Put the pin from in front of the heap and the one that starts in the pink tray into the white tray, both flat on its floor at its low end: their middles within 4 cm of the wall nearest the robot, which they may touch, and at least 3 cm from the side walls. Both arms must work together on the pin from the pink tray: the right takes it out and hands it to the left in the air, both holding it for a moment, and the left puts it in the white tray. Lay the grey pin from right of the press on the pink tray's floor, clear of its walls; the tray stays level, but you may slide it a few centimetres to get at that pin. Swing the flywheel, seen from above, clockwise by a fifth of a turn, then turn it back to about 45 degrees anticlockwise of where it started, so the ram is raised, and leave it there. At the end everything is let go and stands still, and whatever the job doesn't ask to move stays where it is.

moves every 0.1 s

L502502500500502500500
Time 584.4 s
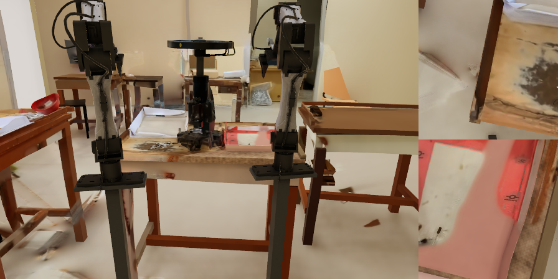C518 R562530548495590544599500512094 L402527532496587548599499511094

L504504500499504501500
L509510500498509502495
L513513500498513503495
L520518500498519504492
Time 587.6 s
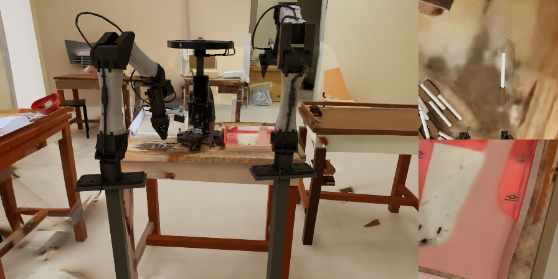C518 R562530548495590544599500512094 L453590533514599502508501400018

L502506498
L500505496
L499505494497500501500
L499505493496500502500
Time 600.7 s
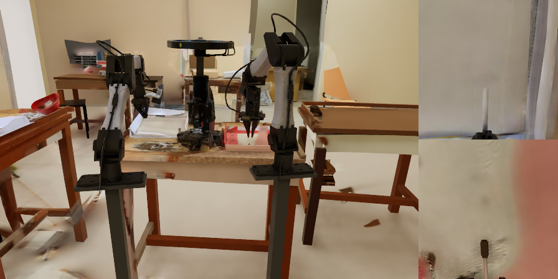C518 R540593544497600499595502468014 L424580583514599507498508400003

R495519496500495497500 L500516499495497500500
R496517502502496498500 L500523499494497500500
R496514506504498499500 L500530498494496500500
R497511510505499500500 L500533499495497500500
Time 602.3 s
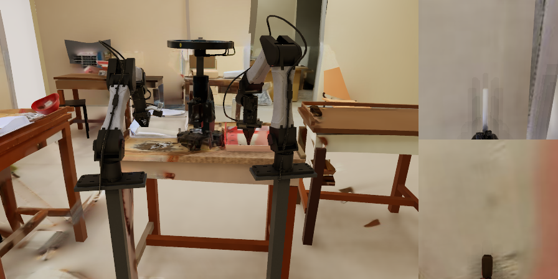C518 R539600542499600497596500472001 L424596582514599502499502400003

R502504506 L499508502
R502504506 L499508502
R502504506 L499507503
R502504506 L499507503
R502504506 L499507503
R502504506 L499507503
R502504506 L499507503500498501509
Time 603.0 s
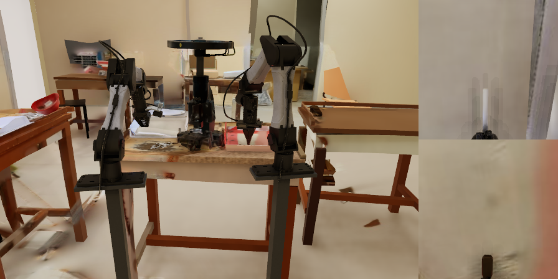C518 R539600542499600497596500472001 L424596582514599502499502400003

R502504506 L499507503
R502504506 L499507503
R502504506 L499507503
R502504506 L499507503
R503493505503500500500 L499507502500498501514
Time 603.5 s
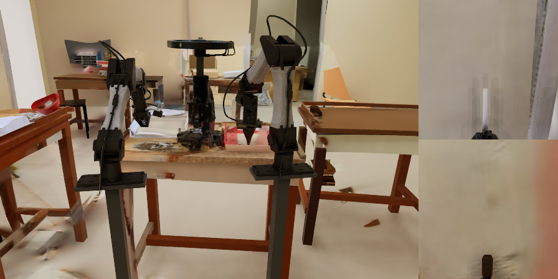C518 R539600542499600497596500472001 L424596582514599502500502400006

R504483505503500501500 L499507502
R504483505503500501500 L499507501500498500496
R502475506504500503500 L499506501500499500493
R503469506505500503500 L499506501
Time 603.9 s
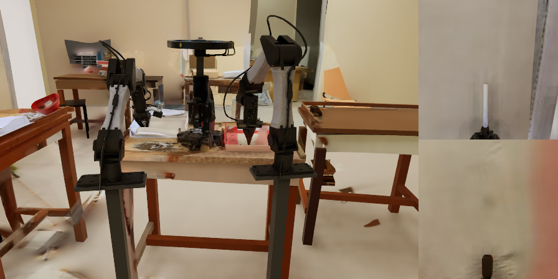C518 R539599542499600497596500471001 L424597582514599502500502400007

R502464505505499504500 L499504502
R500468505504499504500 L499504502
R500471503503499503500 L499504502
R500474502502499503500 L499504502
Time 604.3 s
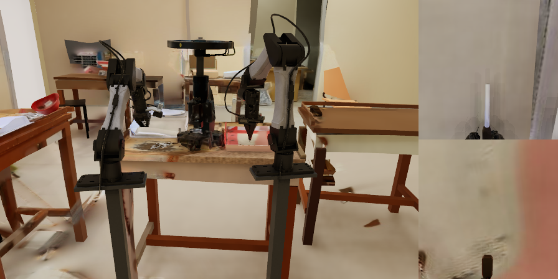C518 R540595542498600500596502471001 L424597582514599502500502400009

R500473502503498503500 L499504501
R499472503504498504500 L499504500
R499472503504498504500 L499504500
R499473503503499504500 L500503500
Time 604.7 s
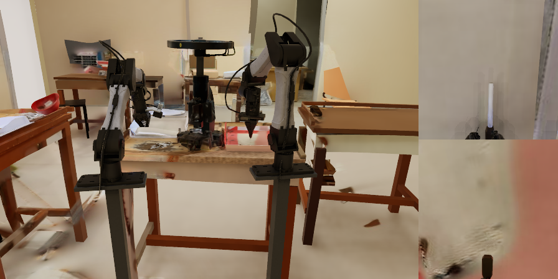C518 R541592542498600500596502471001 L424597583514599503500503400009

R499474503503499504500 L500503500
R498477503503499504500 L500503500
R497479502503498504500 L500503500
R497480503503498504500 L500503500
